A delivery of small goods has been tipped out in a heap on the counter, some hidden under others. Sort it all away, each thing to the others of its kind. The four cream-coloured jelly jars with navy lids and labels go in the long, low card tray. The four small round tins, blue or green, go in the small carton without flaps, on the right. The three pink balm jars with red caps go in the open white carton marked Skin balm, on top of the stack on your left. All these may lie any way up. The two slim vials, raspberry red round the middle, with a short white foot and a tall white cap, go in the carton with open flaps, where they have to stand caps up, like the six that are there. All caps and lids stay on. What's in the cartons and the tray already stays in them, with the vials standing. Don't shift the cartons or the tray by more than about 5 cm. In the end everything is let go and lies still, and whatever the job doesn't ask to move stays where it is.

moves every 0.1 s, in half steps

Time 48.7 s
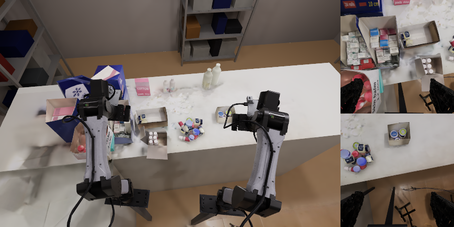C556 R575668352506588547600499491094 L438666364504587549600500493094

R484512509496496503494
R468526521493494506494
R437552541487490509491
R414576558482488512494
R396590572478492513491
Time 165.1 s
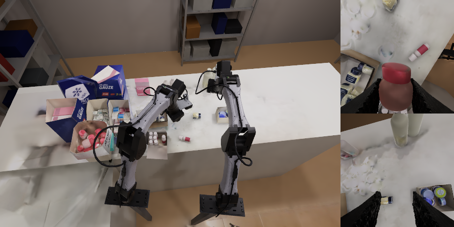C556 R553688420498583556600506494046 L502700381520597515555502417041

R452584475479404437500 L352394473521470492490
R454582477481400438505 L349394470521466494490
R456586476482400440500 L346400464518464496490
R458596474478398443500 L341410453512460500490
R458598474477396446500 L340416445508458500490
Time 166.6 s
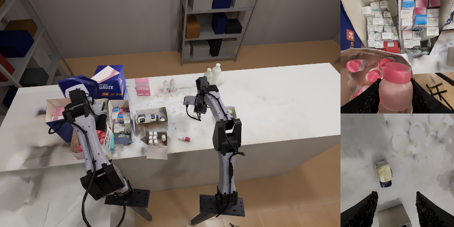C556 R538719410499595532513469594055 L413682358492593535600508503041

R492560479480492494500 L453484497517486513490
R492556479480494494500 L469474500517492513490
R494550479482494493500 L482470500515496513490
R496530482487496497500 L487472497513496512490
R500508488493498497500 L487472495512496510490
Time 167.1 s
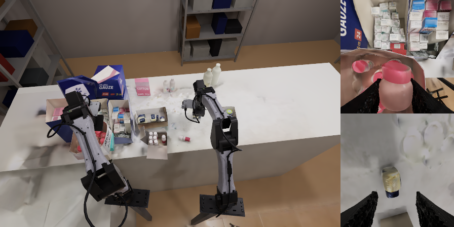C556 R536727409500597525509475596055 L410682359489592537599509506041

R502498491 L487474495510496510490
R501496496 L489478494508498509490
R500496498 L493486497506498507490
R500496500 L494494499
R498494502 L496498501
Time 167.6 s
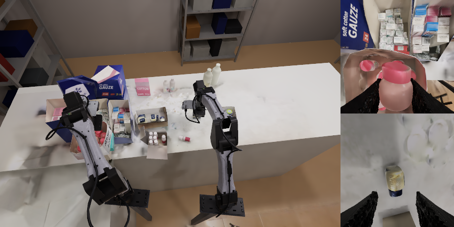C556 R537727407501597523509477597055 L409679358485590542599513508041

R499494504
R499494504
R499494504
R499496504
R498496502
R499496504
R498498502
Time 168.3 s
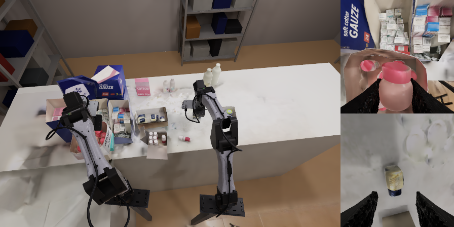C556 R537726408501597524509476597055 L409679358485590541599513508041

hold
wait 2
R500522500496498499500 L498520500493500495490
R500542500491496498500 L494540501486498493490
R498560502489498498500 L494556501482498489490
R499572506487498497500 L495566503479498488490
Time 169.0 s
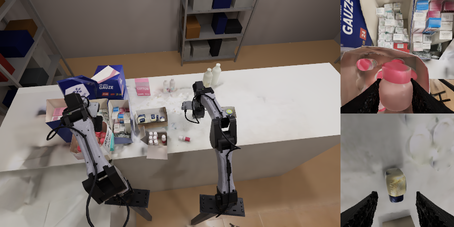C556 R537731408502598520508480598055 L409683358487592537599511508041

R500560508489498498500 L495568505477500486490
R500546510494498499500 L495564503479500486490
R501524506 L496556503481500488490
R501512504 L498552500482500489490
R501506506 L500536500486500493490
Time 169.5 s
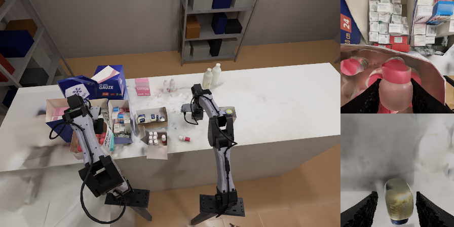C556 R537738408502599516508484598055 L408692358492596528600506508041

R501506504 L498526500489500494490
R501506504 L500518500491500496490
R501506504 L500516500493500495490
R501506504 L502516500493500495490
R500506502 L502516500493500495490
